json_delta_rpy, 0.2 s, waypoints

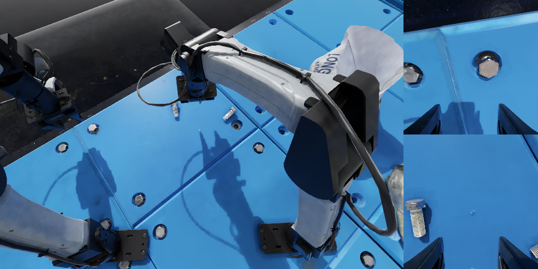R 402 10 94, 33 3 -94, 9 -100 0, 46. L 328 376 87, -1 0 -100, 47 -88 0, 47. Camera 67 13 566, 40 -3 -92, -4 -100 2

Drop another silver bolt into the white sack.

{"right": {"position": {"x": 6.5, "y": 58.1, "z": -25.0}, "rotation": {"roll": 0.0, "pitch": 0.1, "yaw": 1.8}, "grip": 0.48}, "left": {"position": {"x": 0.2, "y": 0.1, "z": 0.2}, "rotation": {"roll": 0.0, "pitch": -0.1, "yaw": -0.1}, "grip": 0.49}}
